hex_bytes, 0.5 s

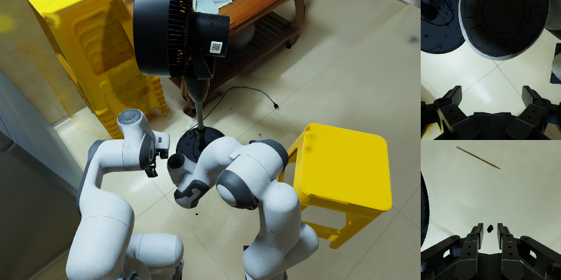R -151 1220 427, 0 100 0, -17 0 -98, 22. L -239 934 431, 3 100 -1, 4 -1 -100, 85. Camera 1243, -2 86 50, 100 2 0

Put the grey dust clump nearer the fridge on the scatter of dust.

8098047FB800800800FFF800800800800800800003
